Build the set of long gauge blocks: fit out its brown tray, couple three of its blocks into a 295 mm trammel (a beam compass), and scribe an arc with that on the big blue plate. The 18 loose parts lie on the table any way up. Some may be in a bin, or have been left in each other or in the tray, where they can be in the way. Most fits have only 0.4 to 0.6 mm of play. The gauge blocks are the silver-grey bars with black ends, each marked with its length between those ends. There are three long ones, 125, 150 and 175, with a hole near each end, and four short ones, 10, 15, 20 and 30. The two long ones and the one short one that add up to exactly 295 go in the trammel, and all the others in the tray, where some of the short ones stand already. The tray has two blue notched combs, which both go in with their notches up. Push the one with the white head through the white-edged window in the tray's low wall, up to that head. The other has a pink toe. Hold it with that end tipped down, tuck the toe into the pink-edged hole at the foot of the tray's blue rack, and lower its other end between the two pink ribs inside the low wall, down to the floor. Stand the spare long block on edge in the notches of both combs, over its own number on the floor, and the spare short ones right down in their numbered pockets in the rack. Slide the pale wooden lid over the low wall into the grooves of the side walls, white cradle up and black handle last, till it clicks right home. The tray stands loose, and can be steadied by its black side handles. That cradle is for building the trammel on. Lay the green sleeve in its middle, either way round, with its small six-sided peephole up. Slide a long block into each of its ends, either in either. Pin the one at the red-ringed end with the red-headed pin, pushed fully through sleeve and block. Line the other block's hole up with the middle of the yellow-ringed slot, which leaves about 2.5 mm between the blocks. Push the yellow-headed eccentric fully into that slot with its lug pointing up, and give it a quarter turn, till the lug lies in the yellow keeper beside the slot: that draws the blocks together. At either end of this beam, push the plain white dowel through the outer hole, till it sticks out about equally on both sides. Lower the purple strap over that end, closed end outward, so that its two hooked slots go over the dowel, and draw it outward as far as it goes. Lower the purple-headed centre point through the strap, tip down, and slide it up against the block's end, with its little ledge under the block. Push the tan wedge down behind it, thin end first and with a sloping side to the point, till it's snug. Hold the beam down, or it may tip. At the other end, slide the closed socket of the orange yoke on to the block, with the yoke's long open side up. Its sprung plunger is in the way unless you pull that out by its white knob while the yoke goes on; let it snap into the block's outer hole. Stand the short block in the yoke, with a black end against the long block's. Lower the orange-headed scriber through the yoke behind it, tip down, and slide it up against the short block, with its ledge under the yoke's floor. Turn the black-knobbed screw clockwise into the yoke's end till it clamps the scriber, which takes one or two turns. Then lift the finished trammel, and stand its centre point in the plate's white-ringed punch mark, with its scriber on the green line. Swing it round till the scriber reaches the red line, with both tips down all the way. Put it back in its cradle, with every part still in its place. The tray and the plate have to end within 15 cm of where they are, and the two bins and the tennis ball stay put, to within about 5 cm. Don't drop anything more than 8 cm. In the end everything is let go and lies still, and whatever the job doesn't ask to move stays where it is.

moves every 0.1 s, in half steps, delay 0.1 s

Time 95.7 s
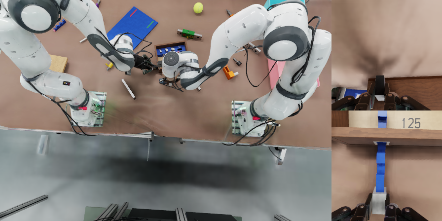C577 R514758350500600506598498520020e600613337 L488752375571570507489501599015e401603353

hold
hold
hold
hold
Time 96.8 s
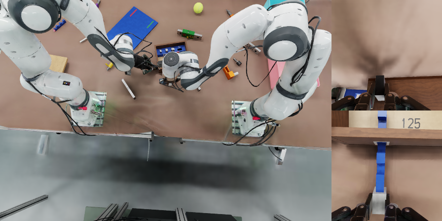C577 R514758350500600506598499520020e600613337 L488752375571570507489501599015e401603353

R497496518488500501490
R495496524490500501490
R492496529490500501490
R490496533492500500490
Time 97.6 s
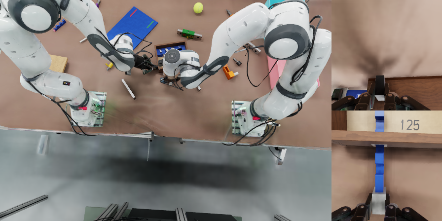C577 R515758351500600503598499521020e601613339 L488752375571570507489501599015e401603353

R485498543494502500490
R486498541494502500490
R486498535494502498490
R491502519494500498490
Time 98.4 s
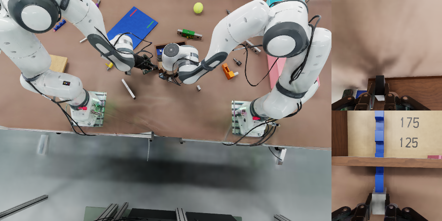C577 R514757357500600503598500520020e601614341 L488752375571570507489501599015e401603353

R497504488
R497504488
R497504488
R497504488
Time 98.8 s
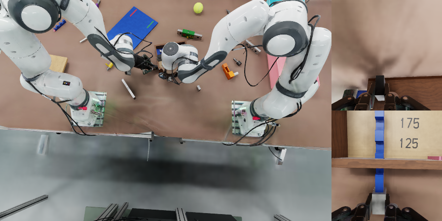C577 R513757357500600502598499520020e601615342 L488752375571570507489501599015e401603353

R497504490
R497502490
R498502492
R498500492
R498500494496500500490
R498500496
R498498498494500502490
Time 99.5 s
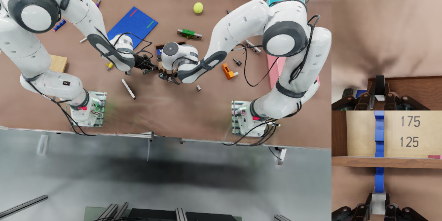C577 R513757357500600501598499520020e601615342 L488752375571570507489501599015e401603353

R496498502494500502490
R496496504494500502490
R496496508494500502490
R497496512
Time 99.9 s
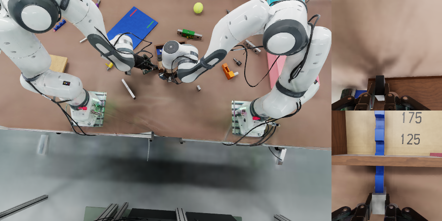C577 R513757356500600497598501520020e602615343 L488752375571571507489501599015e401603353

R495496514496502502490
R495496520
R493496524
R494496530
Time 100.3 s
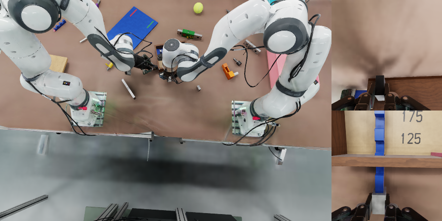C577 R513757356499600494598502519020e603615344 L488752375571571507489501599015e401603353

R492496537
R493496543
R491496547
R491496553
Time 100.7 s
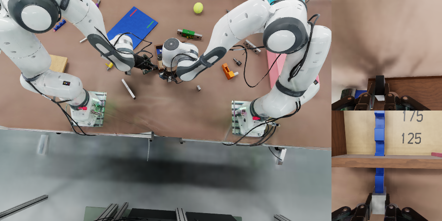C577 R513757356499600493598502519020e602616345 L488752375571571507489501599015e401603353

R489494555
R489494559506500502490
R488492565508500504490
R488492565508500504490
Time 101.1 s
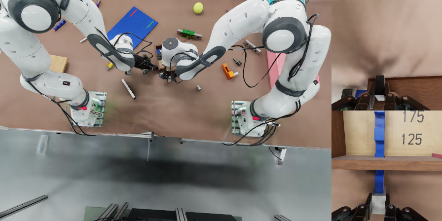C577 R513758356500600492598501519020e602616345 L488752375571571507489501599015e401603353

R488492563508500504490
R488492563508500504490
R488492563508500504490
R488492563508500504490
R488492563508500504490
R488492563508500504490
R488492563508500504490
R488492563508500504490
R488492563508500504490
R488492563508500504490
R488492563508500504490
R488492563508500504490
R500500500500500500490
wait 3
R500498500
R500498498496500500490
R502496498
R502496496494498500490
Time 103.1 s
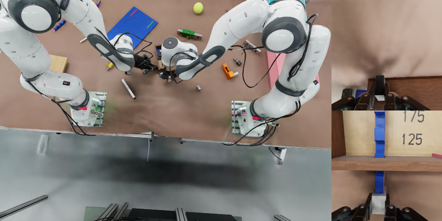C577 R513758356500600491598501519020e602617346 L488752375571571507489501599015e401603353

R502496496494498500490
R502496494494498498490
R502494498494498500490
R500494498494498500490
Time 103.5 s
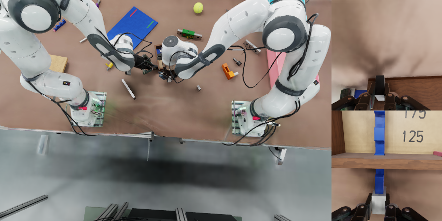C577 R513757355500599488598502520020e603617347 L488752375571571507489501599015e401603353

R500494502
R498494504
R498494506
R498496506
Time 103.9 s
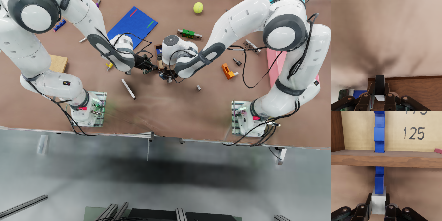C577 R514757354500599485598503520020e604617347 L488752375571571507489501599015e401603353

R498496506
R498496508
R498496508
R498496508
R498496508
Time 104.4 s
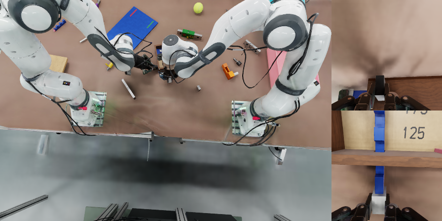C577 R514757354501599485598503520020e604617348 L488752375571571507489501599015e401603353

R498496508
R498496508
R498496508
R498496506
R498496506
R498496508500500500490
R496494508498500498490
R497494510
R496496508494502498490
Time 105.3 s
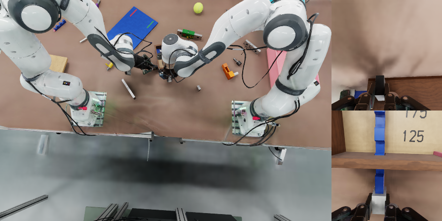C577 R514756355501599485598502520020e604617348 L488752375571571507489501599015e401603353

R496500508
R497502510
R495502516
R495502520
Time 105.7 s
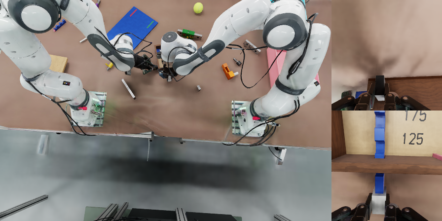C577 R513756356502599483598502520020e604618349 L488752375571571507489501599015e401603353

R493502524
R494502526
R494502528
R494502528
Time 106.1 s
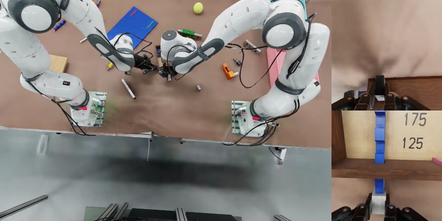C577 R513756358502598482598502520020e604619350 L488752375571571507489501599015e401603353

R494504530
R495508524
R495508522
R495508520
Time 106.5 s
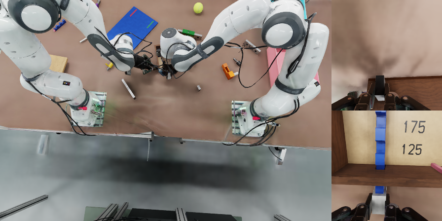C577 R513755360502598482598502520020e604619350 L488752375570571507489501599015e401603353

R495506520
R495506520
R495506520
R495506520
R495506520
R495506520
R495506520
R495506520
R495506520
R495506520
R495506520
R497508516
R497508512504500502490
R498508508
R498508502506500504490
R500508500506500504490
R500510498508500504490
R500510498508500504490
R500510498508500504490
R500510500508500504490
R500510500508500504490
R498508504506500502490
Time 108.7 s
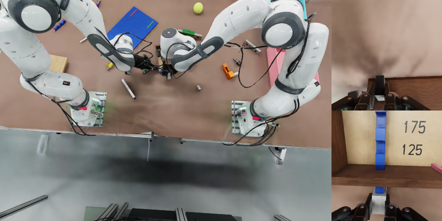C577 R512756360501598482598503520020e604620351 L488752375570571507489501599015e401603353

R498508508506500502490
R499506512506500502490
R497506516506500502490
R497506518506500502490
R495506522506500502490
R496506526506500502490
R494504530506500502490
R494504530506500502490
R494504530506500502490
R494504530506500502490
R494504530506500502490
R494504530506500502490
R494504530506500502490
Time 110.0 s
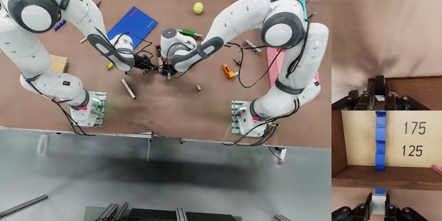C577 R512756361501598482598503520020e604620351 L488752375570571507489501599015e401603353

R495504522
R499504510
hold
R502502494
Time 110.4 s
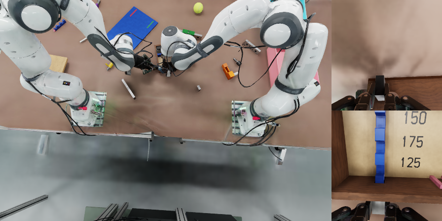C577 R512756365499599484598504520020e604620351 L488752375570571507489501599016e401603353

R502502492
R501502490
R501502490
R501502490
